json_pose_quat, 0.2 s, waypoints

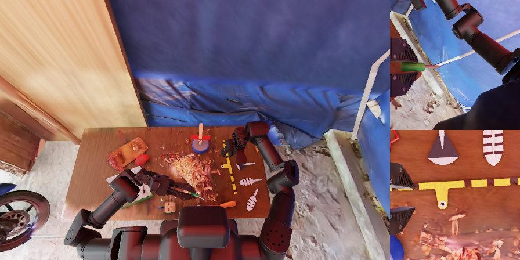R 479 -178 89, 0 11 -99, -9 99 11, 31. L 215 29 309, -22 -93 -29, -87 32 -38, 15. Camera 64 8 1268, 45 1 -90, -1 -100 -1
{"right": {"position": [0.479, -0.178, 0.089], "rotation": [0.001, -0.044, 0.997, 0.056], "gripper": 0.031}, "left": {"position": [0.215, 0.029, 0.309], "rotation": [0.384, 0.360, -0.717, 0.457], "gripper": 0.015}}

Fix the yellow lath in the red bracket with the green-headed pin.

{"right": {"position": [0.495, -0.182, 0.079], "rotation": [0.011, -0.053, 0.998, 0.034]}, "left": {"position": [0.215, 0.030, 0.309], "rotation": [0.386, 0.358, -0.719, 0.455], "gripper": 0.000}}
